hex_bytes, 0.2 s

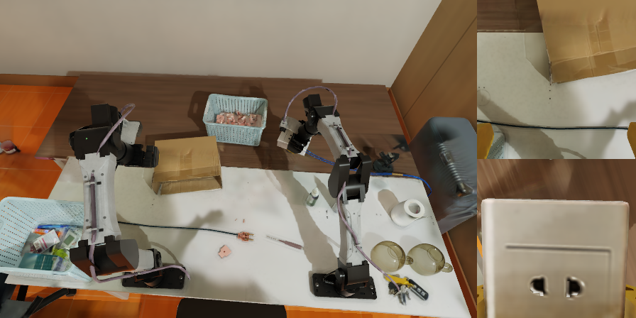R 233 892 708, -30 92 27, 41 -14 90, 68. L -302 688 477, 3 89 45, 100 -1 -5, 94. Camera 993, 1 82 57, 100 -1 0

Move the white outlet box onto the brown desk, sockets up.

7D87E391B8707EB806B60800800800800800800000
